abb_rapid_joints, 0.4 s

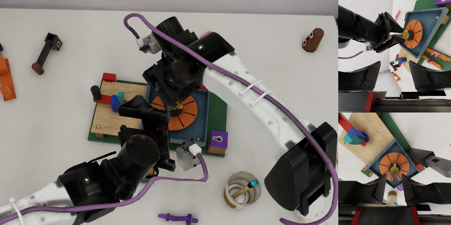R joints 37 124 120 -64 0 -4, 386 -24 136, 29 24 -92, 65 -76 1, 48. L joints -58 78 50 1 -31 58, 303 44 199, 84 -37 -40, -47 -13 -87, 91. Camera -12 22 863, 44 -4 -90, -1 -100 4
T_ROB_R: MoveAbsJ [36.5,123.7,120.2,-63.7,-0.4,-4.4], vmax, fine, tool0;
T_ROB_R: g_MoveTo 48.3;
T_ROB_L: MoveAbsJ [-57.6,77.9,50.0,0.6,-31.0,57.7], vmax, fine, tool0;
T_ROB_L: g_MoveTo 90.8;

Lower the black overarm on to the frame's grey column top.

T_ROB_R: MoveAbsJ [36.4,125.7,132.4,-74.1,-0.5,-4.4], vmax, fine, tool0;
T_ROB_R: g_MoveTo 49.9;
T_ROB_L: MoveAbsJ [-44.0,77.3,58.5,-8.0,-18.4,48.7], vmax, fine, tool0;
T_ROB_L: g_MoveTo 90.7;
